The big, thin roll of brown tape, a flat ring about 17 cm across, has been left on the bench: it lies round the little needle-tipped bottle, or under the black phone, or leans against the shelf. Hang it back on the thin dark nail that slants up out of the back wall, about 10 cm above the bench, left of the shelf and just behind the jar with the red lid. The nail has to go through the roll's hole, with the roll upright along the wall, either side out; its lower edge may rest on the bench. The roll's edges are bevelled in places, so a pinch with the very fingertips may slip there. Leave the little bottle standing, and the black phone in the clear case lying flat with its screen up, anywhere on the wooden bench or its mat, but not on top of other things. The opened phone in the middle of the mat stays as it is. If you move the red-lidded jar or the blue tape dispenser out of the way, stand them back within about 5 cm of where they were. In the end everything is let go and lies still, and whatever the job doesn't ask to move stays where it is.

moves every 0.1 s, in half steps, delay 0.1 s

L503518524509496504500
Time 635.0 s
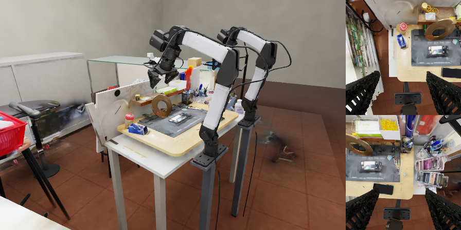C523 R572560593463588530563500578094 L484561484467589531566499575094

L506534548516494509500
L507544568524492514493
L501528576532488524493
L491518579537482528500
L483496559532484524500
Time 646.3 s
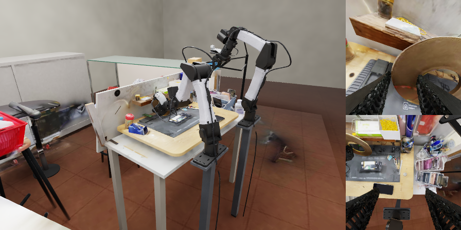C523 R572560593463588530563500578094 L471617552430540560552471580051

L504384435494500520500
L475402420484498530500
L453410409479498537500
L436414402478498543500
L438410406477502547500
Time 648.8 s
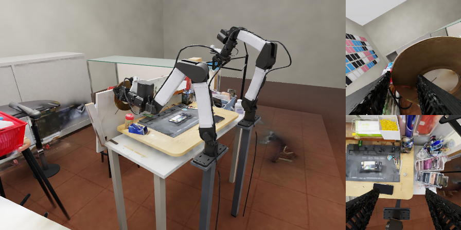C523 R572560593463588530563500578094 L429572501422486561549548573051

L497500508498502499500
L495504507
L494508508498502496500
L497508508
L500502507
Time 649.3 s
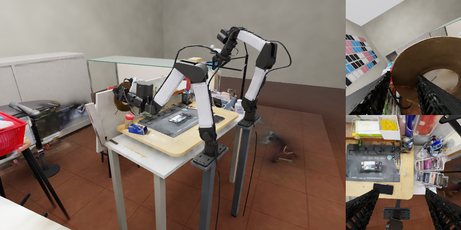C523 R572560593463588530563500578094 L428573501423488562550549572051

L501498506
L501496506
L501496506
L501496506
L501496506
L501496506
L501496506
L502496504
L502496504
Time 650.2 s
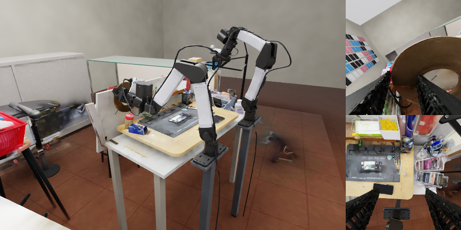C523 R572560593463588530563500578094 L428574501423488562550549571050

L502496501
L502496501
L502494501
L502494501
L502494501
L502494501
L502494501
L503494499
L501494498
L501496498
L502496501
L502494501
L502496501
L501496498
L503496499
L483500517
L463504535498502499500
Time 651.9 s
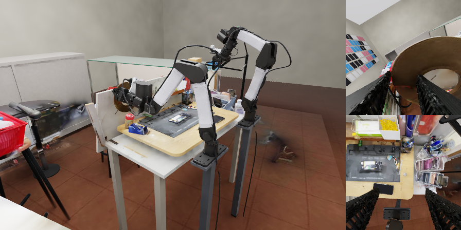C523 R572560593463588530563500578094 L427574501423489562550549571050

L445516552
L442532559497502493500
L453552557497500493500
L461562549497498493500
L471566538498494496500
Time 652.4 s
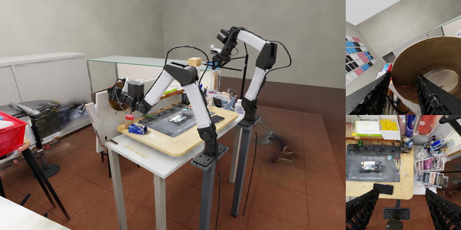C523 R572560593463588530563500578094 L418577512426490566554549568050

L476560532498492499500
L475546526499492502500
L471534524499492504500
L469528517500492507500
L471530514499492504500
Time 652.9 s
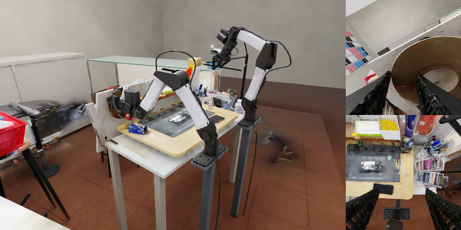C523 R572560593463588530563500578094 L413592519426497567558548566050

L474538506498492503500
L479540502498492503500
L481542499499494502500
L483542496499494502500
L486536495499494504500
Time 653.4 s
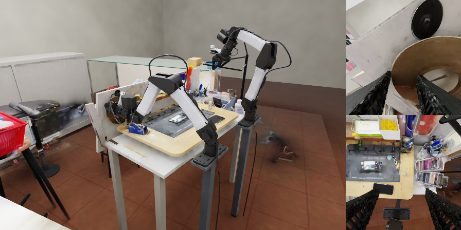C523 R572560593463588530563500578094 L408602521425501567559548565050

L486530495499494504500
L489518495501494506500
L489524495499494502500
L488534496498494499500
L486540495497494498500
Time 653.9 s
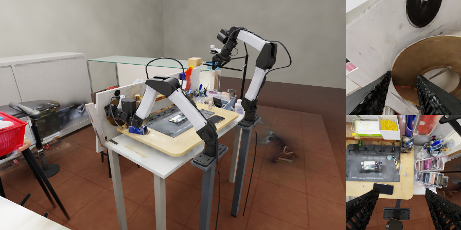C523 R572560593463588530563500578094 L408604521425498566557549566050

L486540495496494495500
L486546495495494494500
L487552498494494491500
L485556497492494490500
L485562497492494487500
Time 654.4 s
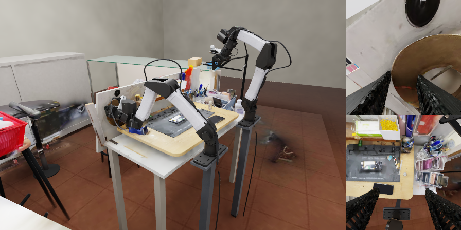C523 R572560593463588530563500578094 L407604521425494566555550567049

L485564497490494486500
L485564497491494484500
L485564497490494483500
L485564497490494483500
L485564497489494480500
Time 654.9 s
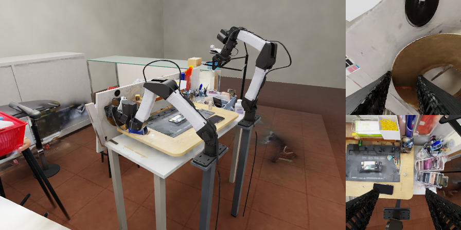C523 R572560593463588530563500578094 L407604521425492566554551567049

L485564497489494480500
L485564497489494480500
L485564497489494480500
L485564497489494480500
L487562498490494483500
L489558498491496484500
L489556498492496487500
L492554497494496488500
L494552498495496489500
L495548497494496491500
L495546497496498492500
